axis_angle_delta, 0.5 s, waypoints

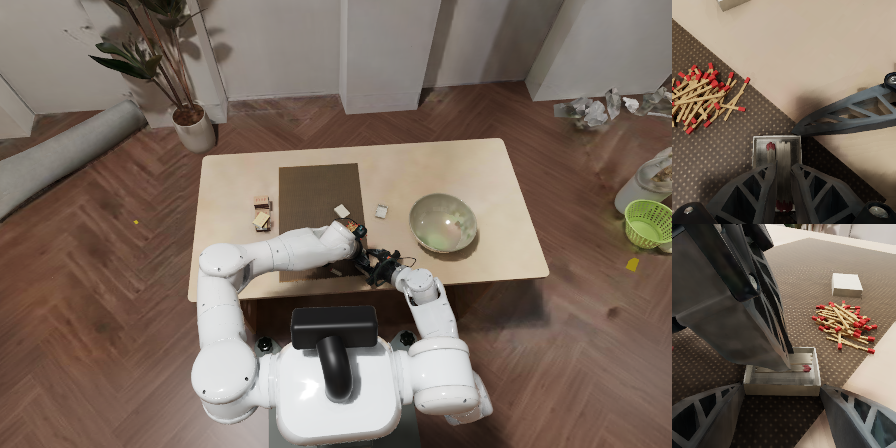R 453 -98 9, 63 62 -47, 70 -72 0, 49. L 459 -82 35, 30 -32 -90, -73 -69 1, 8. Camera -118 -1 1262, 49 -1 -87, -3 -100 -1

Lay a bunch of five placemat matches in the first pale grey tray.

right position: 0.0 0.0 0.0; rotation: 0.42 -0.89 0.15 0.1; gripper: 4.7
left position: 0.2 0.0 -1.3; rotation: 0.37 -0.44 0.82 0.3; gripper: 0.5
